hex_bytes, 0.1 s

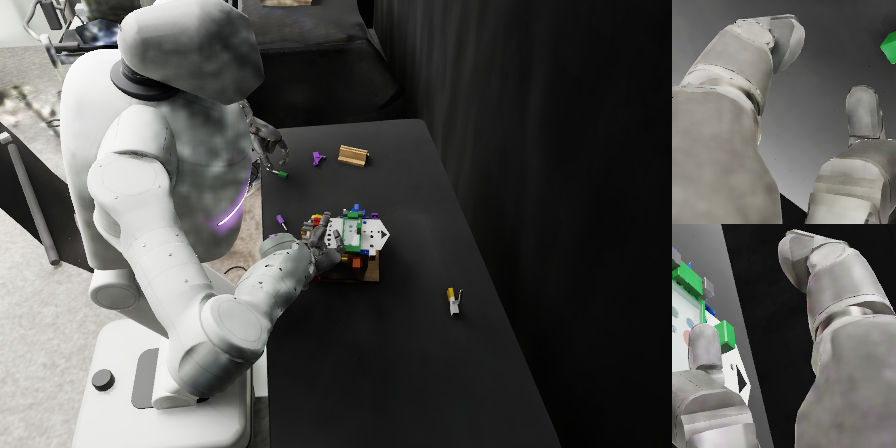R -16 858 806, 8 1 100, -30 -95 3, 48, tips -51 -67 200, -48 -125 200, -24 -78 97, -5 -82 91, 16 -87 80. L -184 994 1187, 21 88 -44, 58 25 78, 34, tips -47 73 197, -45 115 197, -25 77 99, -5 79 94, 14 83 85. Camera 1058, 0 73 69, 100 0 0

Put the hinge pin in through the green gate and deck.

80080080080080080077D8008008008008008008008008008008008008008008008168068038008008009AB800800800800800800800800800800800800800800800
